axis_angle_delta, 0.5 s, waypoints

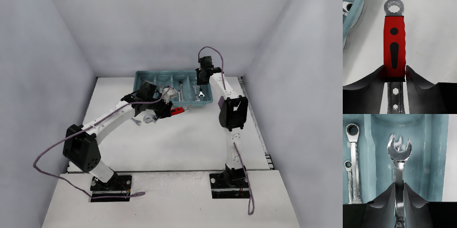R 588 -203 118, 66 3 -75, 5 -100 0, 14. L 318 8 180, 25 -74 -63, -90 -41 12, 34. Camera -109 9 852, 53 -2 -85, -2 -100 1

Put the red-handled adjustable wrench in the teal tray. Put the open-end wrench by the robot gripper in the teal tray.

right position: 2.6 0.8 -5.4; rotation: 0.02 -0.54 0.84 1.5; gripper: 0.0
left position: 9.3 -0.4 3.1; rotation: -0.08 -0.32 0.94 21.6; gripper: 0.0
